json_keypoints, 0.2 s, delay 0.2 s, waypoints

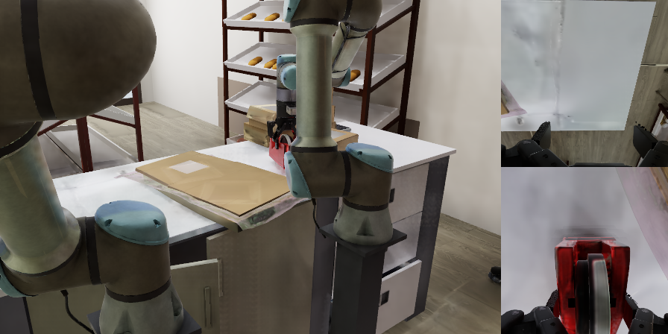R 502 -460 85, 0 0 -100, 32 95 0, 67. L 375 368 415, 47 2 -88, 1 100 2, 87. Camera -663 529 550, 77 -55 -34, -58 -81 0
{"right": {"points": [501.7, -459.6, 205.4, 488.3, -501.1, 85.5, 515.9, -418.9, 85.3]}, "left": {"points": [318.2, 365.9, 520.3, 375.2, 421.4, 415.7, 374.5, 314.0, 413.4]}}

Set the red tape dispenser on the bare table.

{"right": {"points": [500.5, -468.6, 189.5, 492.1, -490.7, 69.5, 508.3, -447.2, 69.4]}}
